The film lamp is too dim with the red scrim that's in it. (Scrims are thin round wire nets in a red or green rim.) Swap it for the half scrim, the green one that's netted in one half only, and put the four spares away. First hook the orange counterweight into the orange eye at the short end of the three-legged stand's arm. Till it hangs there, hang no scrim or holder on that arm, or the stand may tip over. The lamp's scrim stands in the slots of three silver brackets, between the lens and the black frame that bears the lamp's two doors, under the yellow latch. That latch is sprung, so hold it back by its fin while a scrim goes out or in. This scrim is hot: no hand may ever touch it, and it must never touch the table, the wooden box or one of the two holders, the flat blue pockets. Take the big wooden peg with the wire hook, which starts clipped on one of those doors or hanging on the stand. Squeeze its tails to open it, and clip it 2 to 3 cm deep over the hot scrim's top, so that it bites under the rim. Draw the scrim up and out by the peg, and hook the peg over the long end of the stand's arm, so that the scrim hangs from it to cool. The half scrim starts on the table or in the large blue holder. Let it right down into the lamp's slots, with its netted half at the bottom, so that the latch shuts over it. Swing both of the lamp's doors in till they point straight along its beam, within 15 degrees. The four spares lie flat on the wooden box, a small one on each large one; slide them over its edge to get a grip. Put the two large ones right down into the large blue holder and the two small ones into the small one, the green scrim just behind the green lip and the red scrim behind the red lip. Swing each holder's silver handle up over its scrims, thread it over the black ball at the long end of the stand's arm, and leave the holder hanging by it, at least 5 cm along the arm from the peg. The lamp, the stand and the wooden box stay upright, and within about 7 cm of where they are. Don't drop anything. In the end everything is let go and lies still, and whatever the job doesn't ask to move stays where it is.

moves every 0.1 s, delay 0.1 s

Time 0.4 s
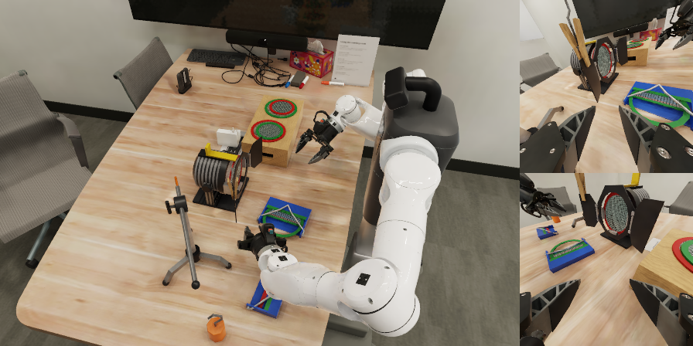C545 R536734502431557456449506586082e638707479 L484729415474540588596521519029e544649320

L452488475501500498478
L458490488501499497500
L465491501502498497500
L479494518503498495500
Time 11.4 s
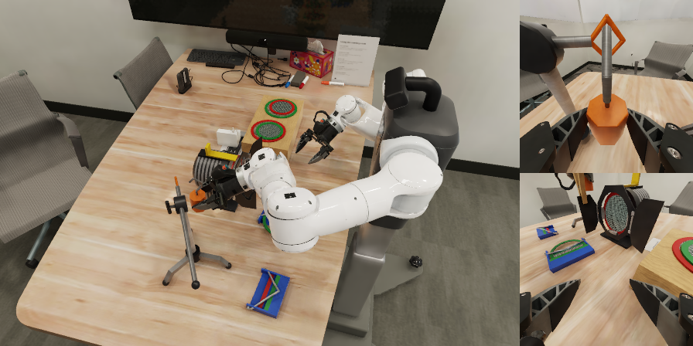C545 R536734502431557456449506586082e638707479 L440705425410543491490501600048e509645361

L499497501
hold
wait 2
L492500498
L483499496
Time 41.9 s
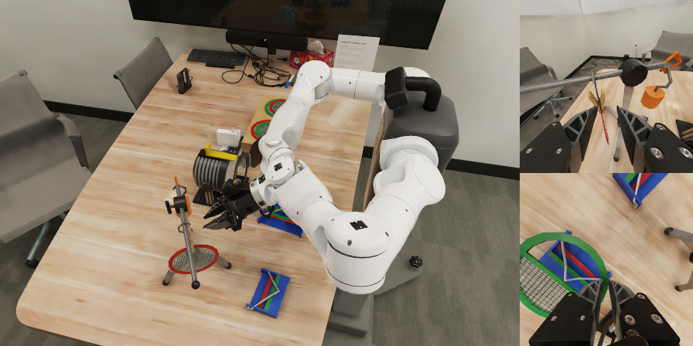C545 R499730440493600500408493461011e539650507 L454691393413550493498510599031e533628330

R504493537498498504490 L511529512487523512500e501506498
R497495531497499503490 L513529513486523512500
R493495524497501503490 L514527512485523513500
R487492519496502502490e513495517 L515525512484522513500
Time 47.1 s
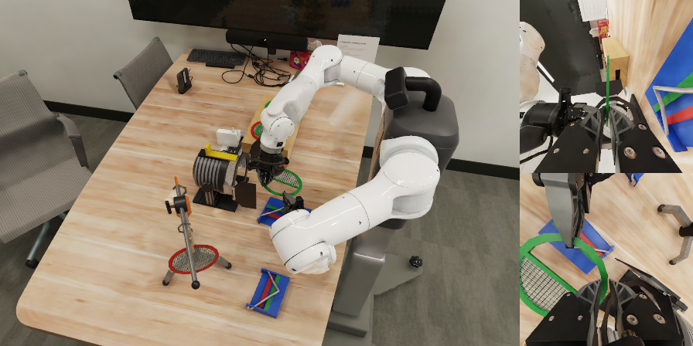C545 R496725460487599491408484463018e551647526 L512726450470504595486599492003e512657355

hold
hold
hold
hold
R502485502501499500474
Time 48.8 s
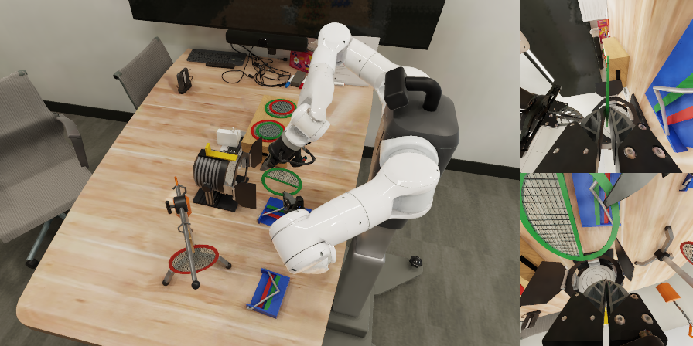C545 R492708464442581507466484407000e554628528 L512726450470504595486599492003e512657355

R492492508516476512500
R491493509516476511500
R490493509516476511500e517497514
R489494511515476511500e520499517
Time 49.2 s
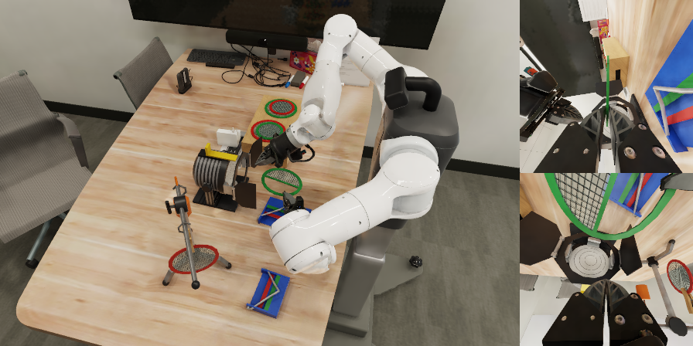C545 R488705466428569502500503400000e558623530 L512726450470504595486599492003e512657355

R488495511515475510500
R486494514516475510500
R483493516515476510500
R481494519515476510500
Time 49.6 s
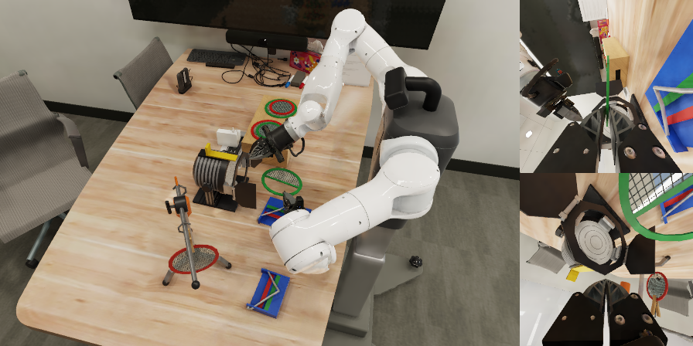C545 R482701470419557484539531414000e568620536 L512726450470504595486599492003e512656355

R479495520515475510500e517498509
R476495521514475509500e511500506 L489490510495507503497
R475495522513475509500 L479481521490514505497
R473495522513475509500 L472466523488518510497
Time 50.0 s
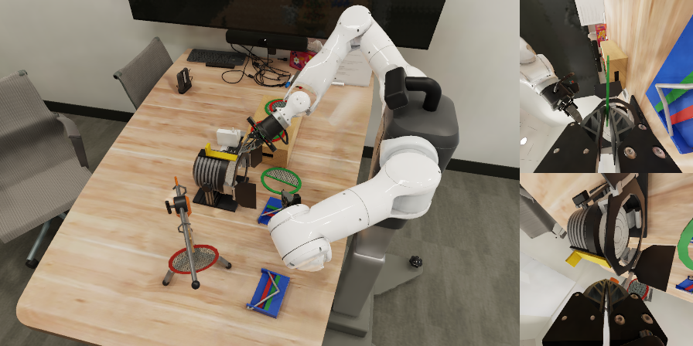C545 R474699476422550462563554444000e573619538 L510724453476508597484598488003e511650357

R472497522513476508500 L474461520486519511497
R472499520512477508500 L473454516486519514497
R473502519511478508500 L474450513486520516497
R476503515509481507500 L472449509487520518497
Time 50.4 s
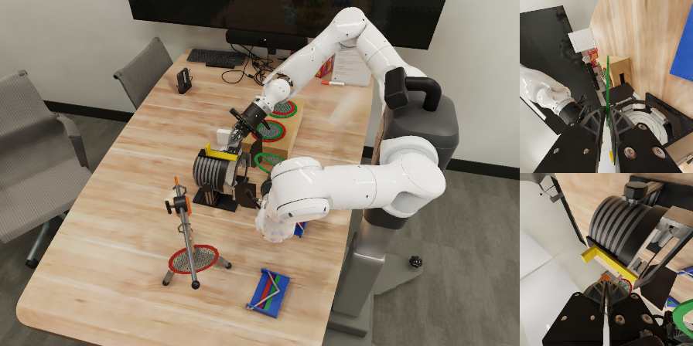C545 R463697482435550443569569481000e567619535 L500707461502526597464590477003e512623364

R478503511507483506500 L473449507488520519497
R488503506504491503500 L474453506489520520497e517466515
R494502505 L474456506491520521497e513476516
L474460506493519521497
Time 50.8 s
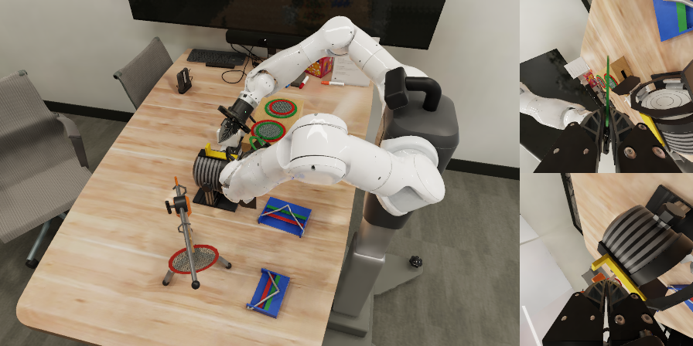C545 R457698486443550435567575500000e559624531 L492690464520543588438575477003e519605370

L475464506493519521497
L476470507494519521497
L476473508495519522497
L476480508496518523497
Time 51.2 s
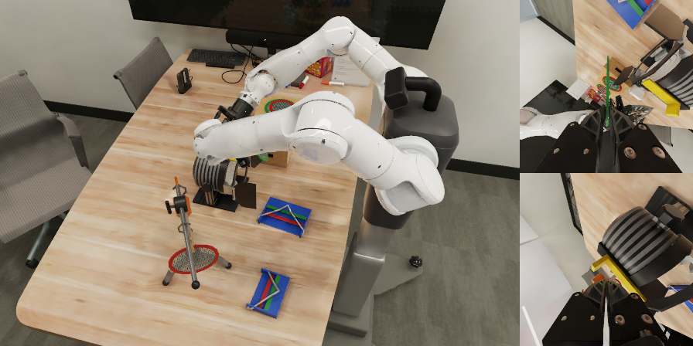C545 R457698486443551435567575500000e559624531 L482674466530560574413548496003e521599380

L476485509497517523497
L478491509498515521497
L479495509499514521497
L482499508500512519497
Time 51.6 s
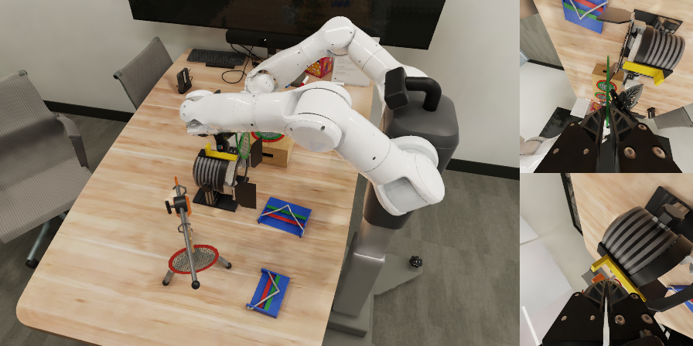C545 R457698486443551435567575500000e559624531 L474669469526572564403518518003e521600389

L483500509500511517497
L490501506500506510497
L496499503500501503497
hold
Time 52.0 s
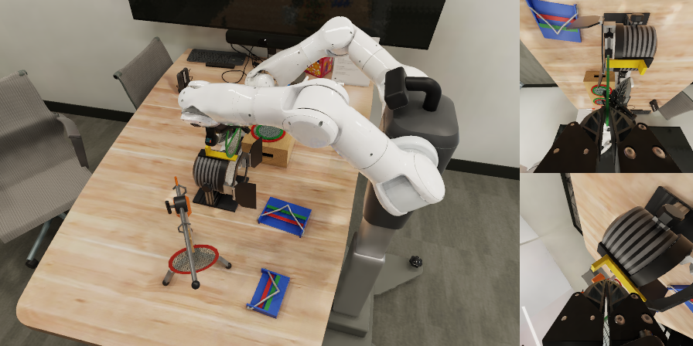C545 R457698486443551435567575500000e559624531 L469669471520576562404501530003e521601393

hold
L498499501
L498499501
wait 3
R492505495 L499508501499500501497
R484510490 L499515502497500501497
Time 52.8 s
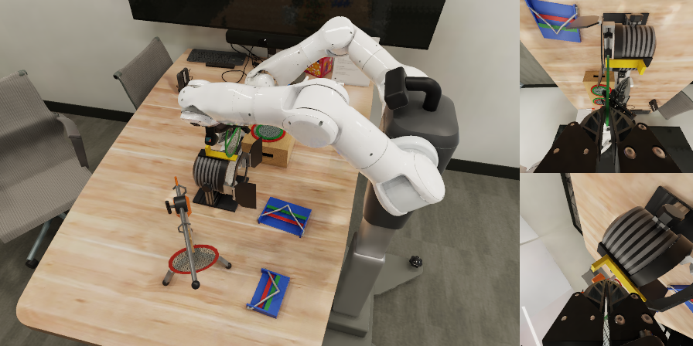C545 R457698486443551435567575500000e559624531 L469669471519576562404500529003e521601393

R483510490 L501512501
R484507494 L500504501
R486503499
R488501502
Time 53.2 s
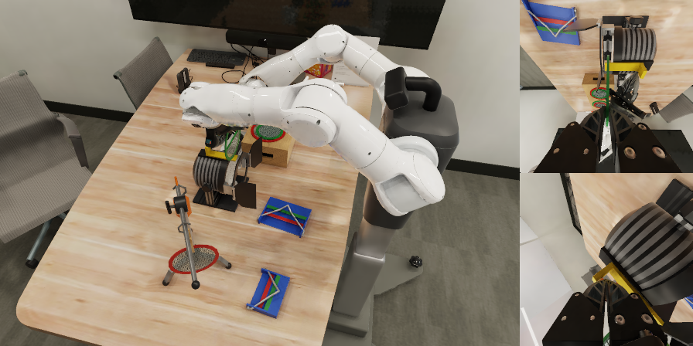C545 R449702483443551435567574500000e553629526 L468673472519578560404500529003e520602395

R488499504
R488499504
R488499504
R488499504
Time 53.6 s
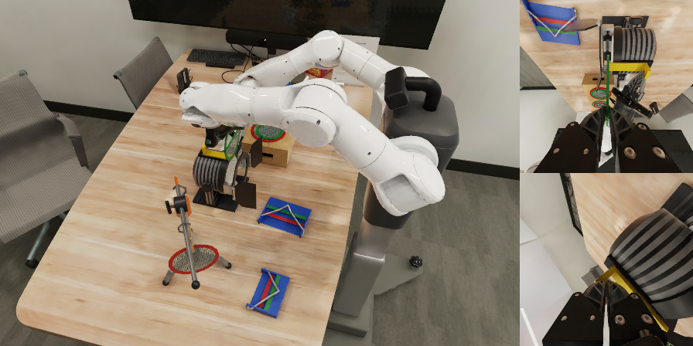C545 R445702483444551435567574500000e550631524 L468673472519578560404500529003e520602395

R493499503
R497499502e501505502
R499499501e502504503
R499499502
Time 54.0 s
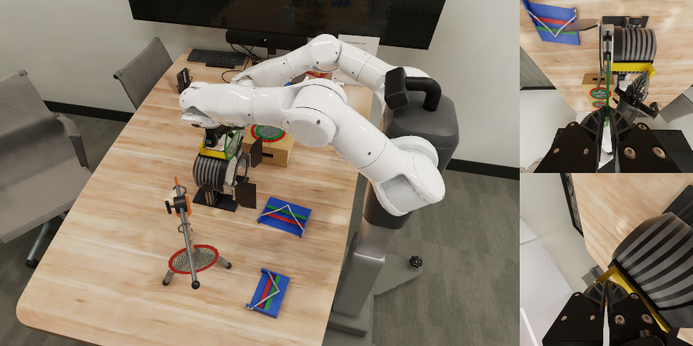C545 R443702484444551435567574500000e548634522 L468673472519578560404500529003e520602395

R499499502
R499499502
R499499502
R499499502
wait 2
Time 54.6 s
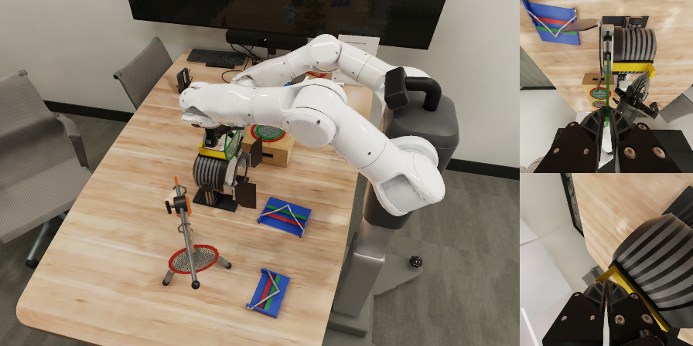C545 R442702484443551435567574500000e548635523 L468673472519578560404500529003e520602395

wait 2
L500510499
L500520499
L501530499
L501533499
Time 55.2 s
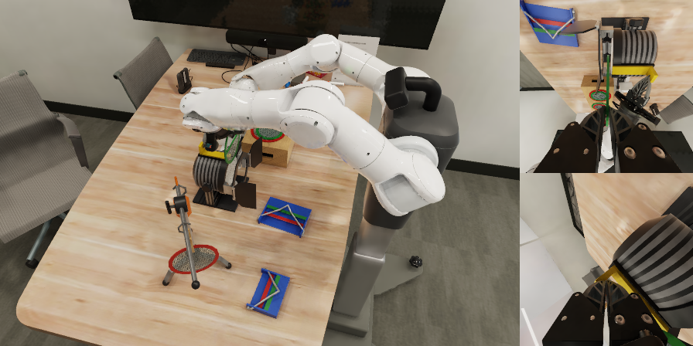C545 R442702484443551435567575500000e548635523 L468678472518578560404500529003e519604395

L502535499
L502535500
L502532500
L502529500
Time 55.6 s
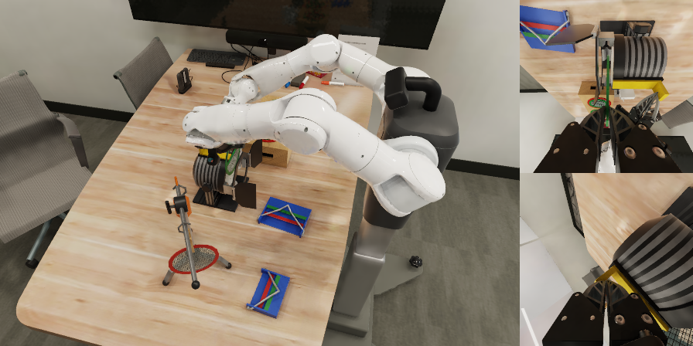C545 R442702484443551435567575500000e548635523 L468692472518578560404500529003e516609396

L501526500
L502525500
L501523500
L501523500
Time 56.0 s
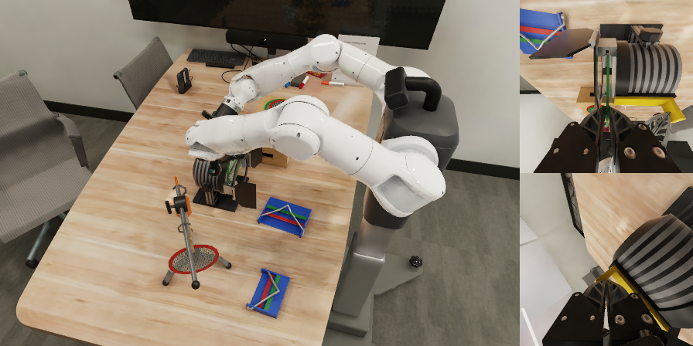C545 R442702484443551435567575500000e548635523 L468703472519578560404500529003e514614398

L500520500
L500517501
L499515501
L500515500
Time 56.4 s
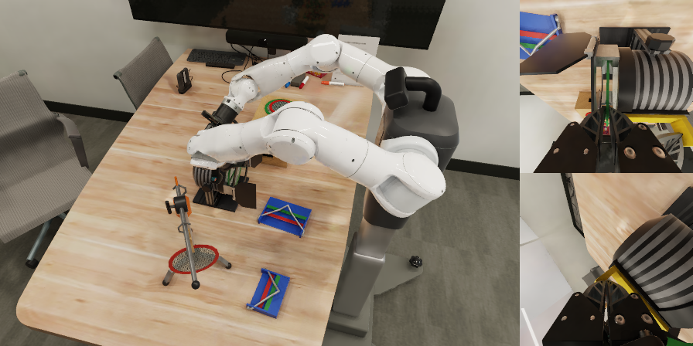C545 R442702484443551435567575500000e548635523 L468711472519578559404501529003e512618399

L500508500
L500502501
hold
hold
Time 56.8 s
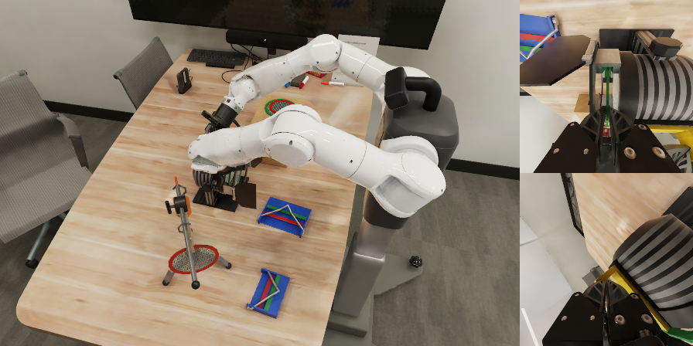C545 R442702484443551435567575500000e548635523 L468714472519578559404501529003e511620399

hold
hold
L500500500500500500514
L500500500499500500507
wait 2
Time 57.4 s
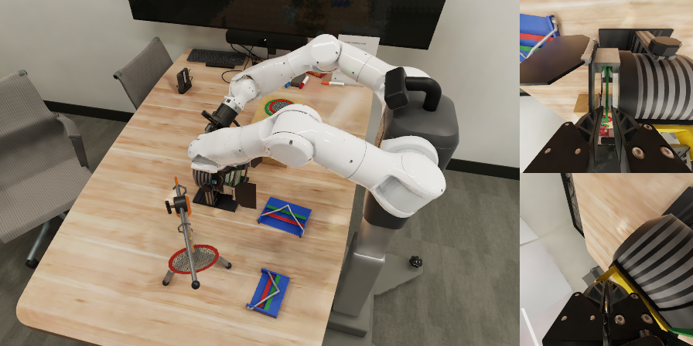C545 R442702484443551435567575500000e548635523 L468714472519578559404500529011e511620399

hold
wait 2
L498493495
L497487490
L495484487
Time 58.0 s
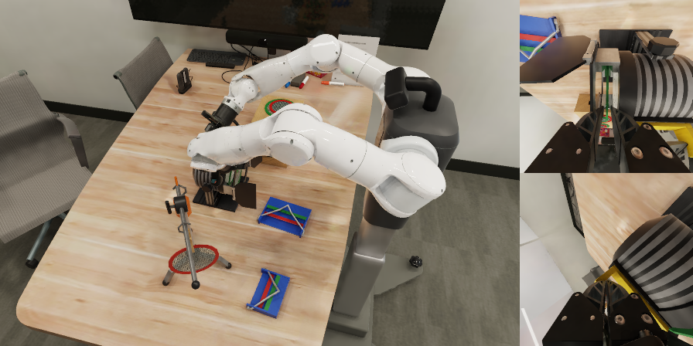C545 R442702484443551435567575500000e548635523 L468712471519579559404501530011e512619399

L497485486
L498491492
L500498497
L501501499
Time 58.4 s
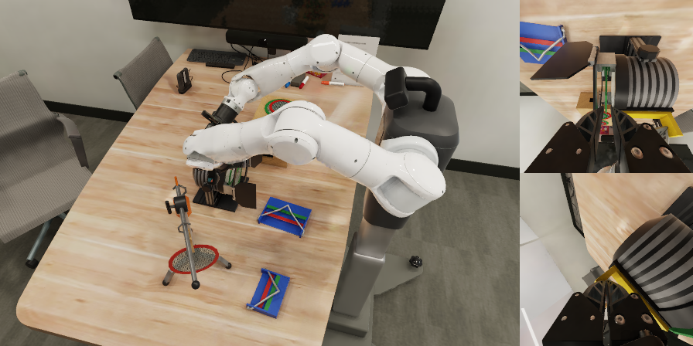C545 R442702484443551435567575500000e549634523 L466707467518579559404500529011e512616396

L501502499
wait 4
R508500498
R517500495
R522498496
R522496497
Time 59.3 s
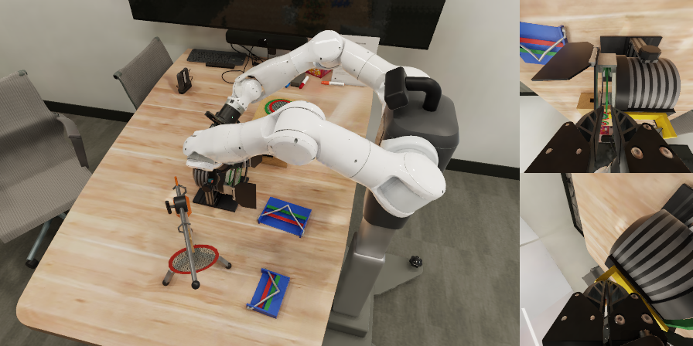C545 R446702484443551436566575500000e552631526 L467707467519579559404501529011e512616396

R521486508
R523478516499500499500
R521480510494507492540
R521486498489512485540
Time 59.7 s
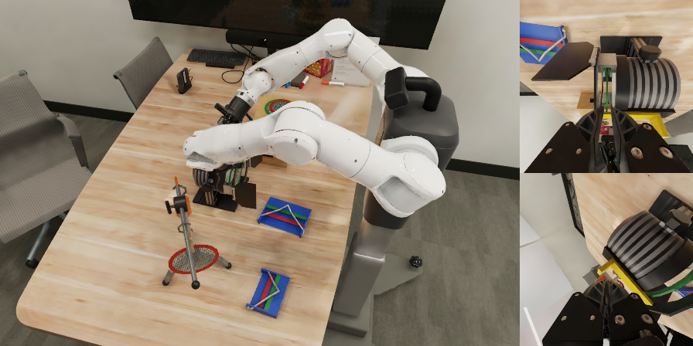C545 R454697488442550436567575499000e559626531 L467707467519579559404501529011e512616396

R523489489487515481540
R522491488487518478529
R523492484487518478516e521493510
R522493483487519479506e519496510
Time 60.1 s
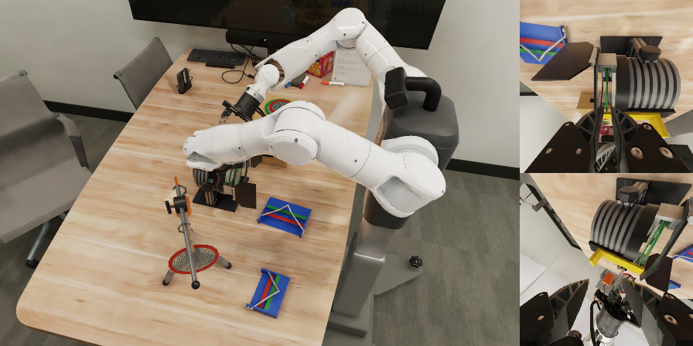C545 R463692486441557442581547464058e569619536 L467707467519579559404501529011e512616396

R521494480487519479500
R521495479488519479500
R520496479489520479500
R520498478489520479500
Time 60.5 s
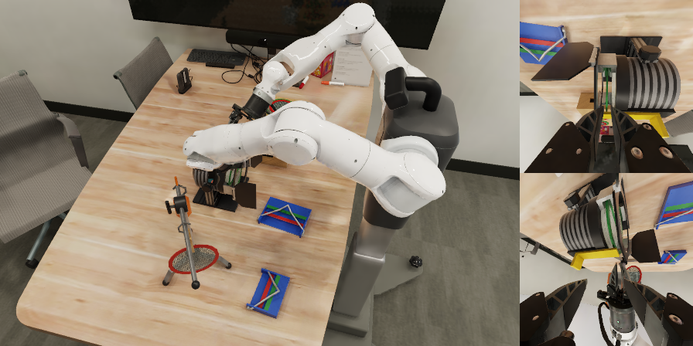C545 R471691480444565450573511433061e574617538 L467707467519579559404501529011e512616396

R520500476490520479500
R520503476491520479500
R520504473491520480500e492500496
R520506472492521479500e489500494
